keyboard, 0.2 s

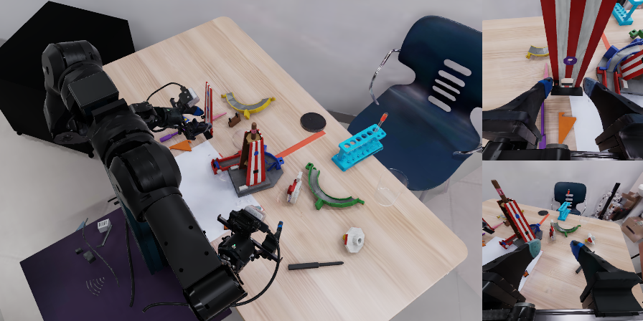R 73 892 467, 59 26 76, 79 -1 -61, 52. L -95 1005 847, 77 51 38, 45 -1 -89, 52. Camera 1094, 1 82 57, 100 -1 0

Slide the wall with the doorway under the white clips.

R> x1 L> r2 x41
